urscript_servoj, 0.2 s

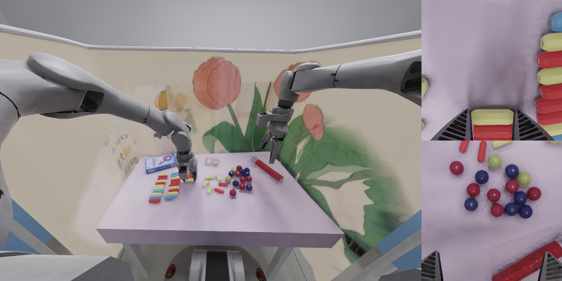R joints 45 -45 -118 -82 29 -31 78, 431 -245 205, 0 8 -100, 100 0 0, 119. L joints -39 32 136 -93 19 -22 -43, 425 159 23, 24 1 -97, -4 100 0, 50. Base. Camera -122 25 579, 88 2 -48, 3 -100 1
servoj([0.7816, -0.7767, -2.0661, -1.4335, 0.5068, -0.5394, 1.3656]) # right
rq_move(2) # right
servoj([-0.6830, 0.5616, 2.3822, -1.6179, 0.3246, -0.3762, -0.7435]) # left
rq_move(150) # left
set_base([0.000, 0.000, 0.0000])

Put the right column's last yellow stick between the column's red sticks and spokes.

servoj([-0.7139, 0.5705, 2.3788, -1.6269, 0.3138, -0.4066, -0.7530]) # left
rq_move(161) # left
set_base([0.000, 0.000, 0.0004])
